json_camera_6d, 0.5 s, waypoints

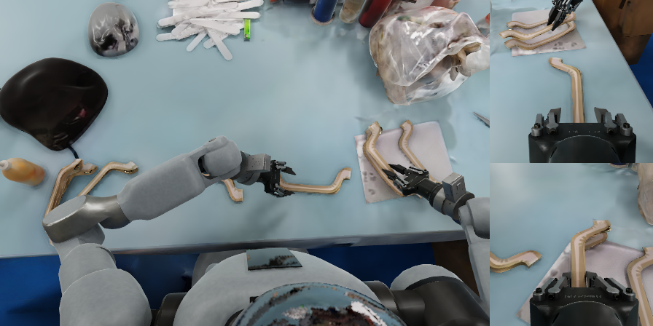R 436 15 995, -39 -39 83, 83 -54 14, 24. L 145 61 973, 70 23 68, -8 96 -25, 57. Camera 1015, 0 -25 -97
{"right": {"position": [0.436, 0.015, 0.995], "rotation": [-0.399, -0.746, -0.533, 0.829, -0.542, 0.138], "gripper": 0.024}, "left": {"position": [0.145, 0.061, 0.973], "rotation": [0.710, -0.122, -0.694, -0.079, 0.965, -0.251], "gripper": 0.057}}

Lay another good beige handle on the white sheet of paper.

{"right": {"position": [0.437, 0.022, 1.015], "rotation": [-0.397, -0.749, -0.531, 0.832, -0.538, 0.137], "gripper": 0.042}, "left": {"position": [0.192, 0.078, 1.020], "rotation": [0.708, -0.130, -0.695, -0.066, 0.967, -0.247], "gripper": 0.044}}
